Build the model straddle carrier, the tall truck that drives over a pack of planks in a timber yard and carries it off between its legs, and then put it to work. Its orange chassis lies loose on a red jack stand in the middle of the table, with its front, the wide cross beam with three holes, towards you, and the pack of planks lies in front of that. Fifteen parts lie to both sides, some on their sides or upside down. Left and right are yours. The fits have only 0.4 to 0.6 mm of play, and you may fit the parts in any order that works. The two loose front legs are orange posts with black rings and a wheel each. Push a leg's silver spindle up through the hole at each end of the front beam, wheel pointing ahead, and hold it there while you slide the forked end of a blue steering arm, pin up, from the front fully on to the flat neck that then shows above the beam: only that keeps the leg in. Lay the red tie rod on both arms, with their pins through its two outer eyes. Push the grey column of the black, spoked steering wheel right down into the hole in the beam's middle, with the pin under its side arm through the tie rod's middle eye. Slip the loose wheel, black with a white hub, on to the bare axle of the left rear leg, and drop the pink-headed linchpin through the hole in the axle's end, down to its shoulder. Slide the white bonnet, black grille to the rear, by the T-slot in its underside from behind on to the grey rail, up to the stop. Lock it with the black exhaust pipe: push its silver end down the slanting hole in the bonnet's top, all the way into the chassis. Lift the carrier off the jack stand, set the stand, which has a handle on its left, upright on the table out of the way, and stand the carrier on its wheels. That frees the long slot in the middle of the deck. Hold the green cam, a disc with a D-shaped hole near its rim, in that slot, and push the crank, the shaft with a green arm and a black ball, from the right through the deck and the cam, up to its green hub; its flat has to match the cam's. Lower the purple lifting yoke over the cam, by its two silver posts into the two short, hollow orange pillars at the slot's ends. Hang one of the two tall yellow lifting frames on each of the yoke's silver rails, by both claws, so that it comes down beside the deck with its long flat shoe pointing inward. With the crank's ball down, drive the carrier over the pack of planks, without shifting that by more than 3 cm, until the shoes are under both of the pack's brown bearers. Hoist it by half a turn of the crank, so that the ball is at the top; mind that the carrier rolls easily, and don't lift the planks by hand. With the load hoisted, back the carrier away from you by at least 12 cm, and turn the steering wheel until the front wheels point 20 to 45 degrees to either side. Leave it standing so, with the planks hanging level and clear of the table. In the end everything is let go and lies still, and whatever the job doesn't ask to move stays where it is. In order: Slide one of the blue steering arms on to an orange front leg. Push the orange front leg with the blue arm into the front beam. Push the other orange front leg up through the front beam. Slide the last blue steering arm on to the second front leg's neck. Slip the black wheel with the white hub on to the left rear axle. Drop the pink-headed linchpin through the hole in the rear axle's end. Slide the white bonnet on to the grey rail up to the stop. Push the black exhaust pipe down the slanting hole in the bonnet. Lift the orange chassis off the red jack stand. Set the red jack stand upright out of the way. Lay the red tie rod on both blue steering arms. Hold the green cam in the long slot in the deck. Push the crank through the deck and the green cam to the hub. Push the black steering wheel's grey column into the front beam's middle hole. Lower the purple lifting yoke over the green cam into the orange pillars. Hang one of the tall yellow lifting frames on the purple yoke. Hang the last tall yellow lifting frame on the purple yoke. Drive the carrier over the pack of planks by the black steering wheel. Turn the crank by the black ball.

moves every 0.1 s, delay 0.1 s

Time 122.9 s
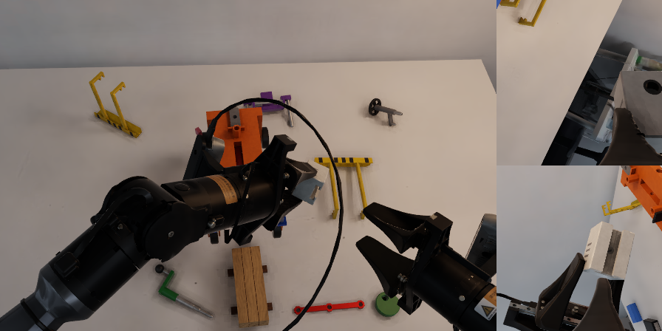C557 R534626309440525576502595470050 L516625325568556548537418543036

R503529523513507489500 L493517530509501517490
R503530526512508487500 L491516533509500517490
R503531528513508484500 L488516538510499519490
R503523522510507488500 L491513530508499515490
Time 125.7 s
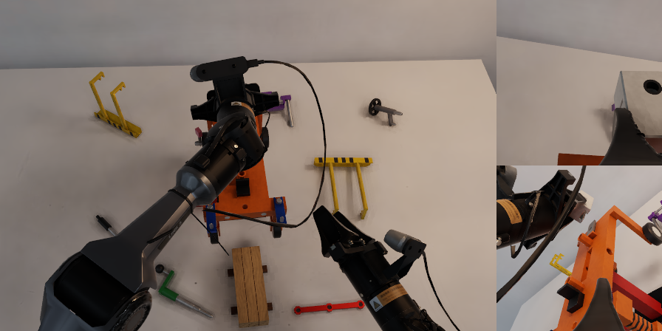C557 R529659330457506590557579522050 L492654389495551586599490512036

L501509506502501505490
L501509506501501505490
L500509506502501505490
L500510505501501505490
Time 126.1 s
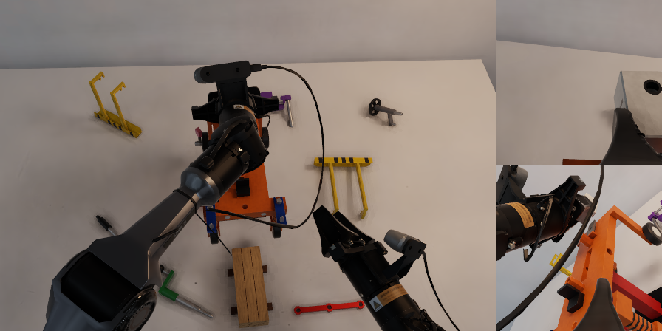C557 R529659330457506590557579522050 L492657390493551586599495511036

L500508505501501504490
L501507503501501503490
L502505503
L502503502
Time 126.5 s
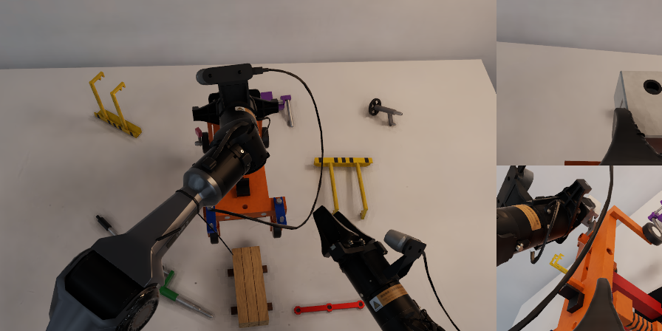C557 R529659330457506590557579522050 L492658391492550586599498511036

L501503502
L501504502
L501503502
L501503501
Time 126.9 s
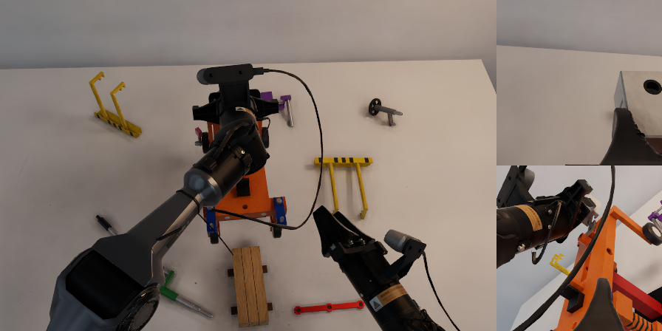C557 R529659330457506590557579522050 L492659391492549587599499510036

L500502501
hold
hold
hold
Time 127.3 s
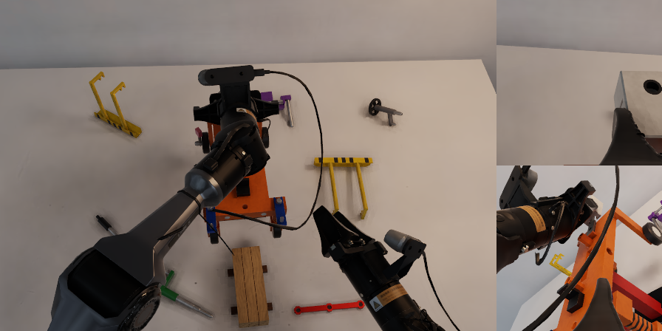C557 R529659330457506590557579522050 L492659391492549587600499510036

L500500499
L500500498
L500500496
L500498495
L499496495
L500493495
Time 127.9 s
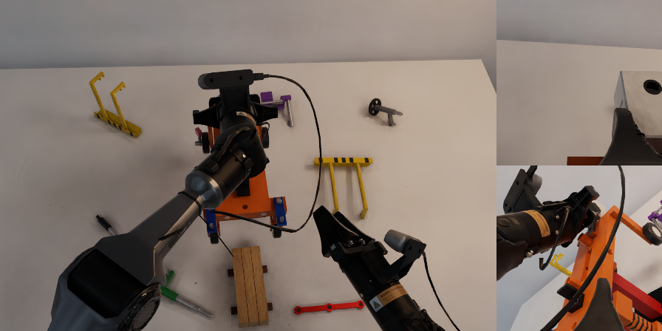C557 R529659330457506590557579522050 L491662391491550586599501511036

L501490495
L502489495
L503489495
L503489494
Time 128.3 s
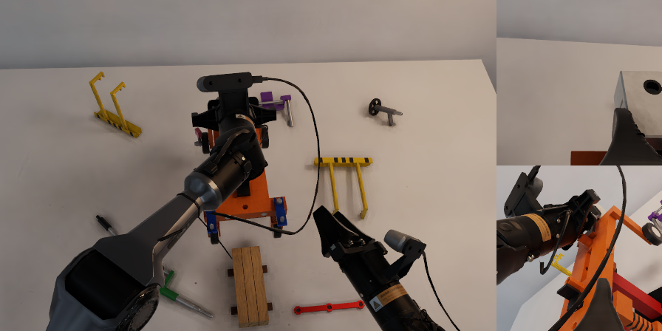C557 R529659330457506590557579522050 L491663390490550586599501511036

L503489494
L503490495
L504490495
L505490496
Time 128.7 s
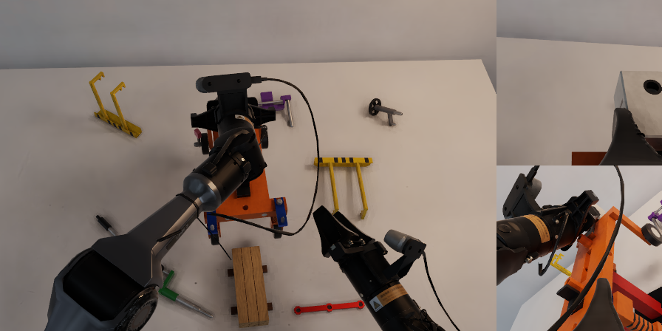C557 R529659330457506590557579522050 L490662390490550586599501511036

L504490496
L504490496
L504491496
L503494497
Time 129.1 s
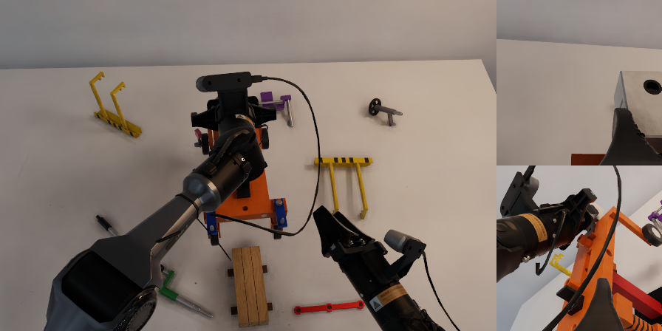C557 R529659330457506590557579522050 L491661389491549586599500511036

L501498498
hold
hold
L498501501
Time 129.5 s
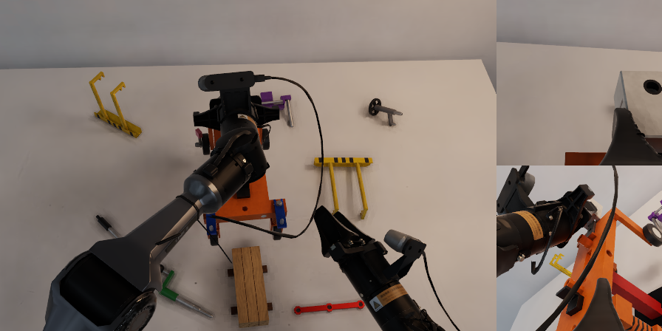C557 R529659330457506590557579522050 L492659389492549587600499510036

L498501501
L498501501
L498500501
L498500501
L498500501
hold
hold
L499500500
hold
L499500499
L500500498
L500500498
L500500498
L500500498
L500500498
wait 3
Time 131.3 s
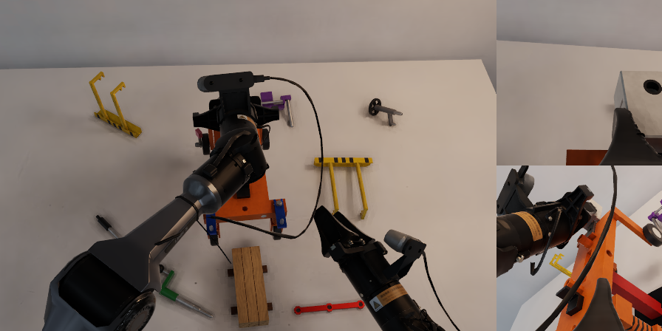C557 R529659330457506590557579522050 L492660388492549587599499510036

hold
L501500497500501501509
L501499494
L501500492
L501500492
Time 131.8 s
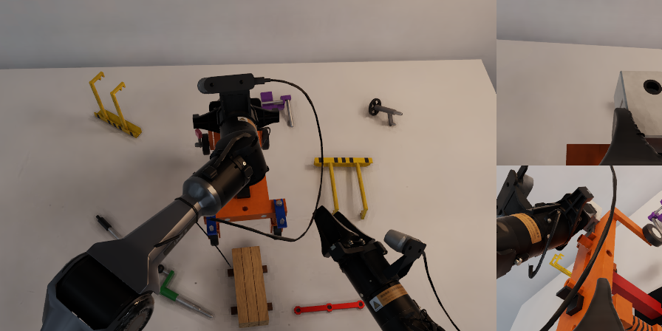C557 R529659330457506590557579522050 L492660387492549587600500510036

L501500493
L501500493
L501500492
L502500494
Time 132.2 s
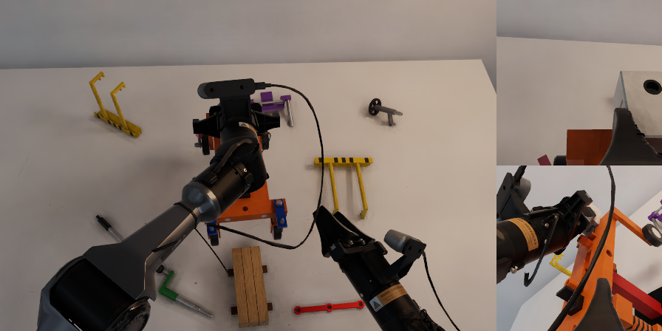C557 R529659330457506590557579522050 L492660384492549587600500509036

L501500496
hold
hold
hold
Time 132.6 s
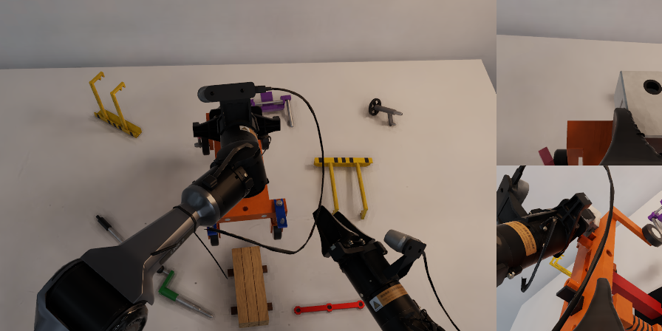C557 R529659330457506590557579522050 L492660383492549587600500509036

hold
L501500497499500499500
L501500493
L501500491
L501500490
L501500492
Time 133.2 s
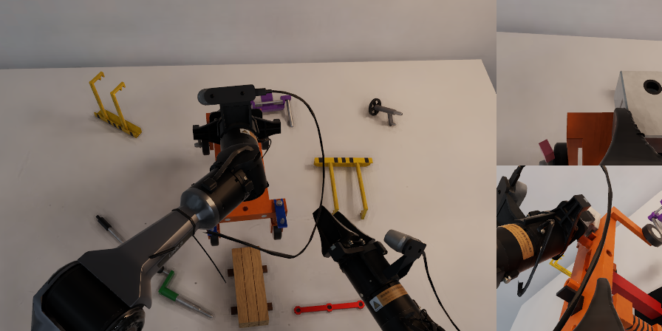C557 R529659330457506590557579522050 L492660381492550586600499509036

L501500492
L501500491
L501500491
L501500494
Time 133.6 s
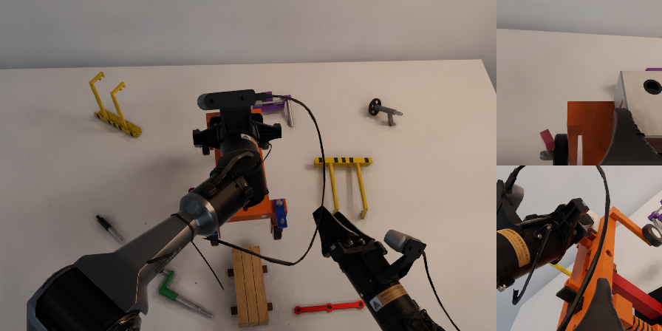C557 R529659330457506590557579522050 L493660379493550586600499509036

L500500497
hold
hold
hold
L500500499500499500514
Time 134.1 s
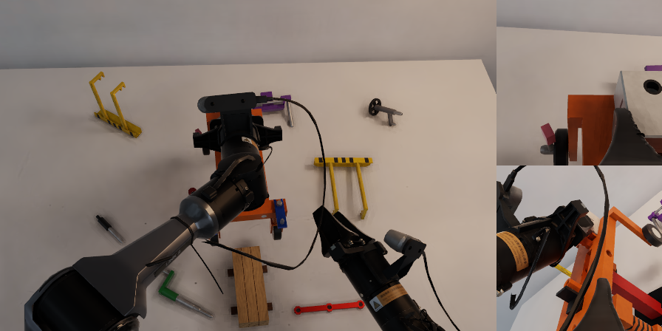C557 R529659330457506590557579522050 L493660378493550586600499509036

L500499500500499500512
L500495493500500500506
L501492487
L500488478497500498500
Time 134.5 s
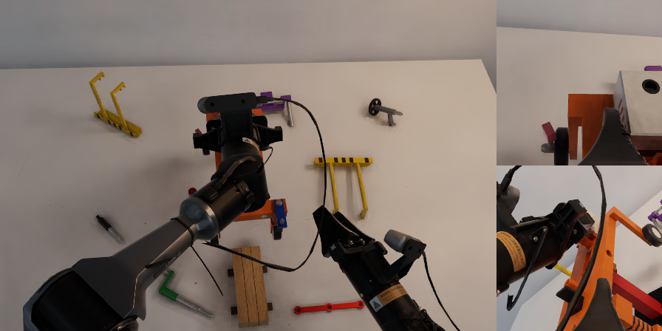C557 R529659330457506590557579522050 L493658376492550586600499510048

L498486472494500495500
L489489468489498493500
L481492465485497491500
L471501469482495491500
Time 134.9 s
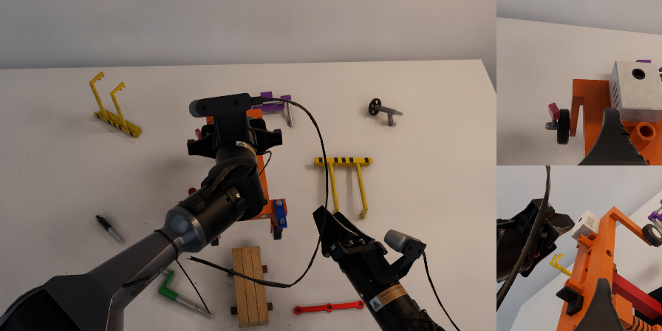C557 R529659330457506590557579522050 L492652368495554584599493511048

L464508474481494492500
L469512483485494495500
L467517488485493495495
L465520490485493495495
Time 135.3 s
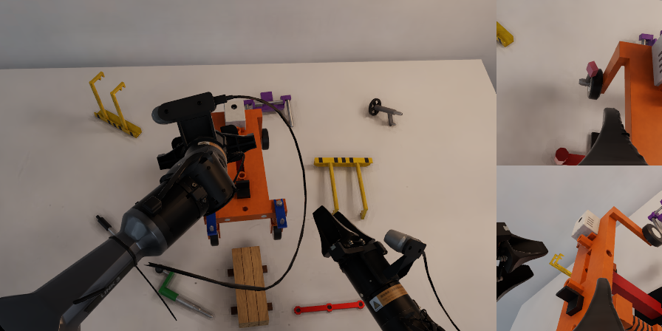C557 R529659330457506590557579522050 L481651359494568573597487520047

L471518492487494495500
L468520494486493495500
L466523495486492495500
L472522495487493495500
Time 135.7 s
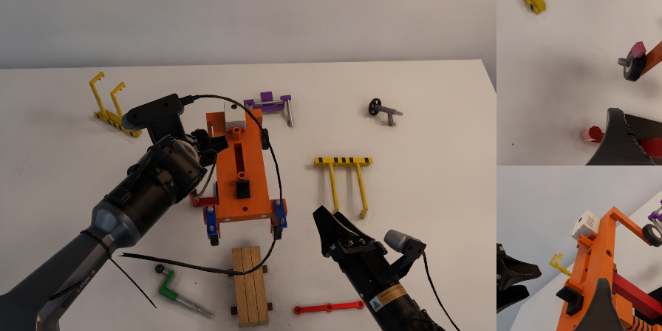C557 R529659330457506590557579522050 L471656357493578562594485530043

L470524496487492495495
L468526497486492495495
L472524497487493495500
L470528498487493495500
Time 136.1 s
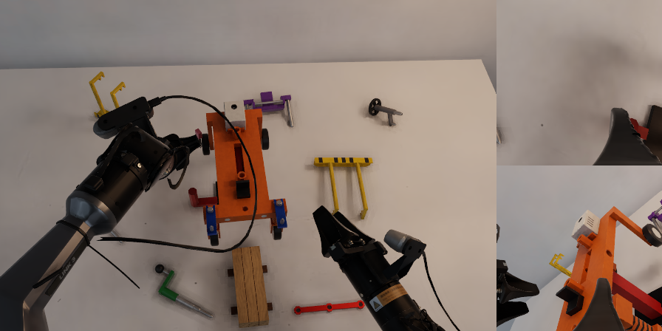C557 R529659330457506590557579522050 L460661355492586551590484541039

L469533498486492494500
L473534498486493495500
L471536497485492495500
L470537496485492494500
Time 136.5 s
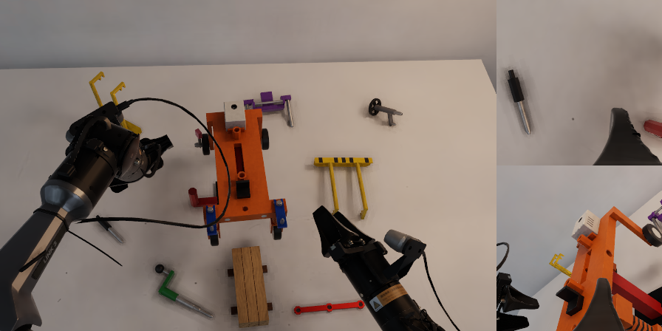C557 R529659330457506590557579522050 L450667354493591540584485551039

L472535496486492494500
L471535495487492494500
L471535494487492494500
L473534493487493494500
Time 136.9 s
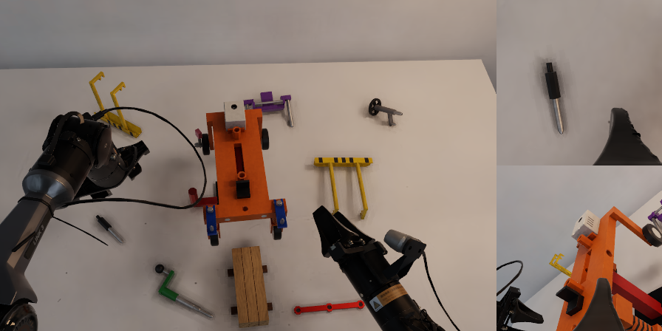C557 R529659330457506590557579522050 L440676353494596527578487561039

L481527494490495495500
L486524494491496495500
L487522495492496496500
L488522494492496496500
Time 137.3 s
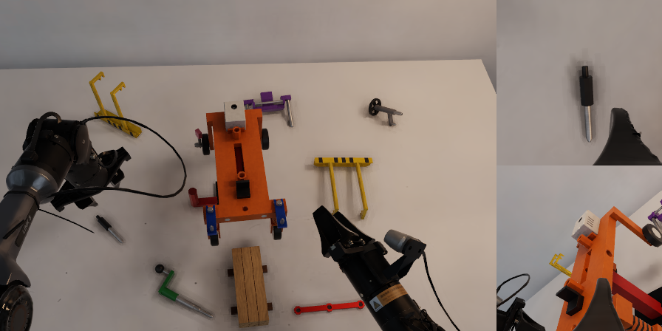C557 R529659330457506590557579522050 L433682351497598519574490567039

L489521495493496496500
L491518496494497496500
L493517496495498497500
L494516496495498497500
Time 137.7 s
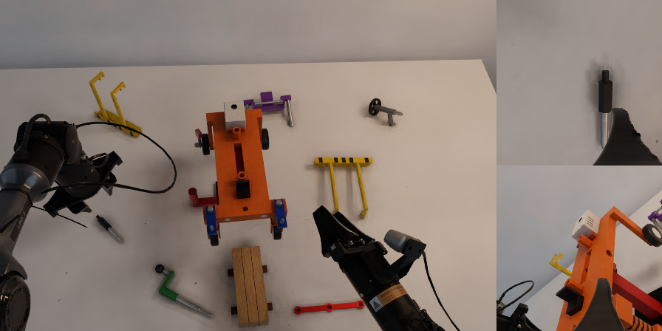C557 R529659330457506590557579522050 L429685350499599514571491570039

L494516496495498497500
L494516496495498497500
L495515496495498497500
L497513497496499497500
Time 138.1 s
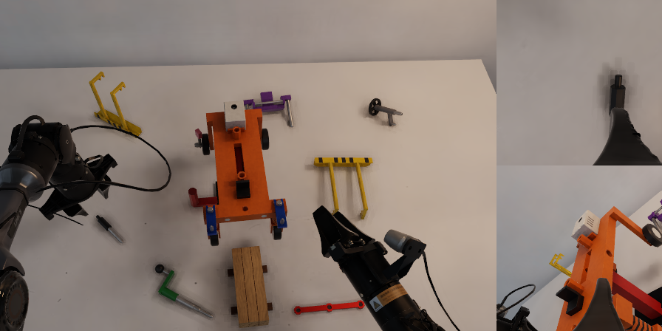C557 R529659330457506590557579522050 L427687349500599511569492572039

L499511498497499497500
L501510499497500498500
L501510499497500498500
L501509499497500498500
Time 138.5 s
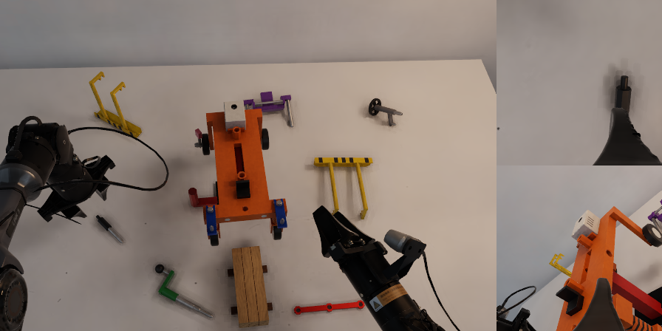C557 R529659330457506590557579522050 L426688349500600510569493572039

L501509500
L500506500
L500503501
hold
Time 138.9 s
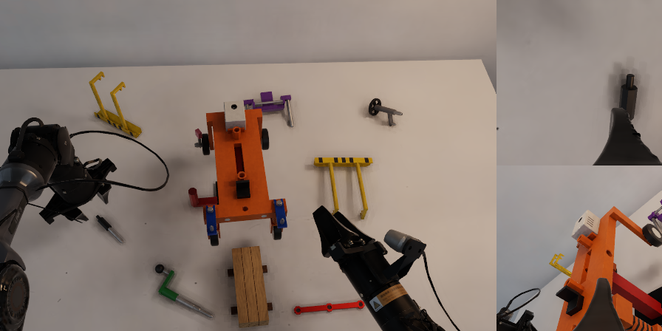C557 R529659330457506590557579522050 L427690348502600507569493572039

hold
hold
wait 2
L500509499497500500500
L500517498493500500500
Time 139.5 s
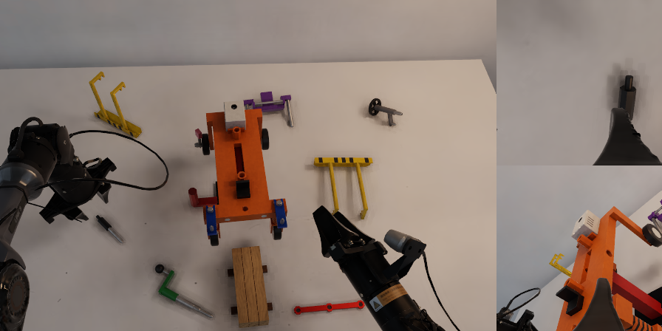C557 R529659330457506590557579522050 L427690348502600507569493572039

L500515498494500500500
L501515498495499500500
L500514499496499501500
L501514499496500501500
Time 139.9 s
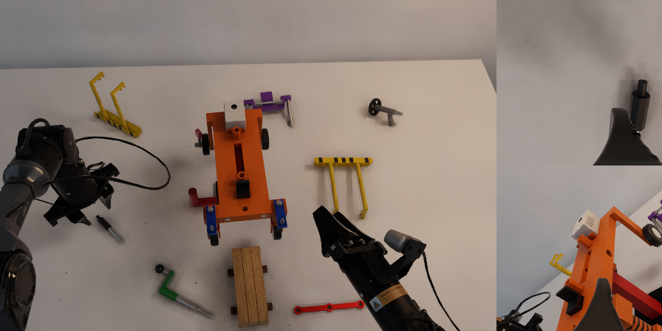C557 R529659330457506590557579522050 L427696348503600501569498573039

L500510499
L500508499
L500507500
L500508500
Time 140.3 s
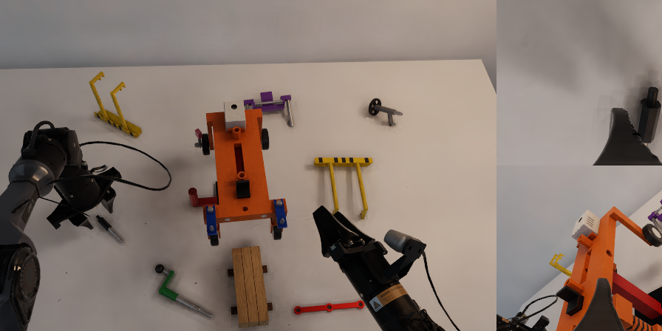C557 R529659330457506590557579522050 L427699348503600498569500573039

L500509501
L500510500
L500510501
L500508501501500501487
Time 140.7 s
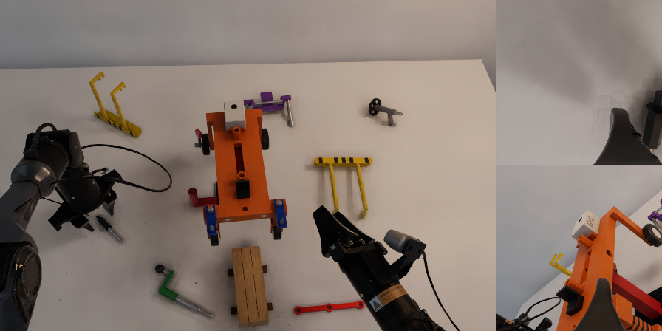C557 R529659330457506590557579522050 L427701347503600496569501573039

L500505501501500501487
L500503501501500501493
L500502500
L500503500
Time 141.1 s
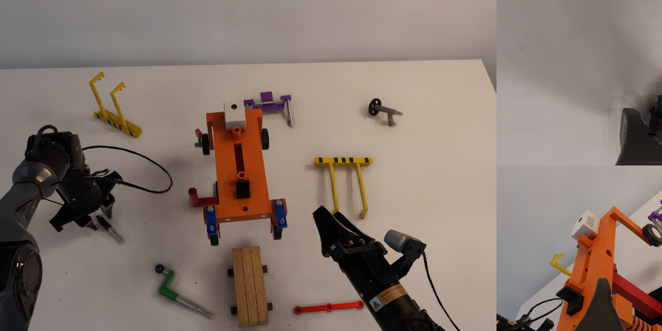C557 R529659330457506590557579522050 L427702347503600496568501573027

L500503501
L500501501501500500493
L500501501501500500493
hold
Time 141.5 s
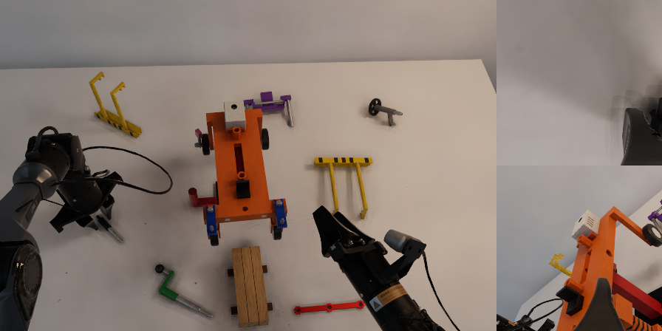C557 R529659330457506590557579522050 L427703347503600497568500573022

hold
hold
hold
L500499500500500500480
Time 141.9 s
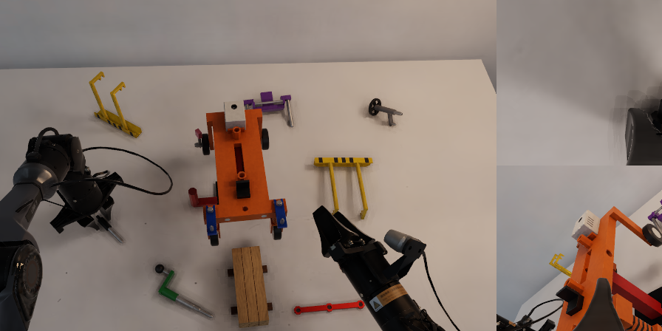C557 R529659330457506590557579522050 L426703347503600497568500573021

L500499500500500500480
L500499500500500500490
L500499500500500500490
L500499500500500500490
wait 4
R497496507499501497500 L500490500
R494493514498502494500 L500480499
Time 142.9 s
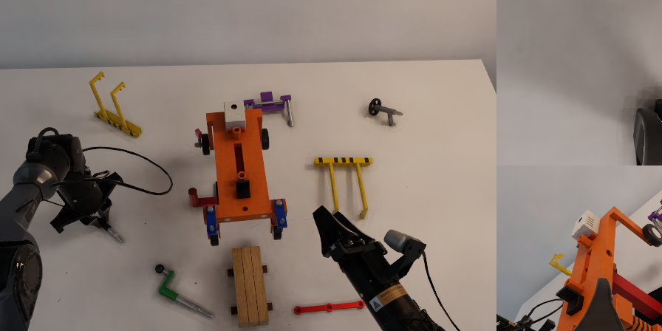C557 R529659330457506590557579522050 L426703347503600497568500573011

R490487523496502490500 L505468506505502501490
R488481528494502488500 L510459511509504502490
R491482524495502490500 L510465511509504502490
R493484521494501491500 L513464511510505503490
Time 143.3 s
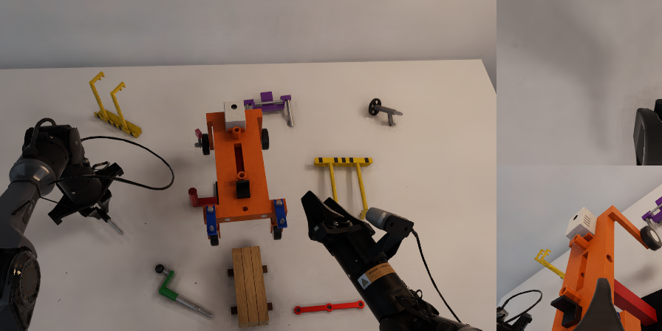C557 R525657336458515590566573518050 L428695350502600503570497571011

R494484520493500491500 L514463511511506503490
R492482520492498490500 L516458513513507503490
R495485514494498493500 L512468511510505502490
R495485514494496493500 L513468510510506503490
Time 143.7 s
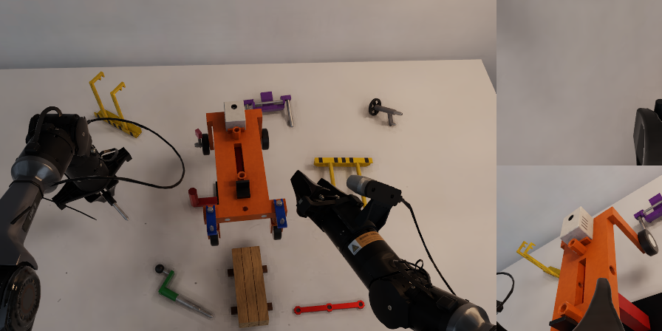C557 R522653343460527588574566513050 L433684353499599514575491565011

R495484516494495493500 L516466511511507504490
R493482518493494492500 L519462512513508504490
R494484521493491490500 L522459514515509504490
R496488522492489490500 L523459516516509505490
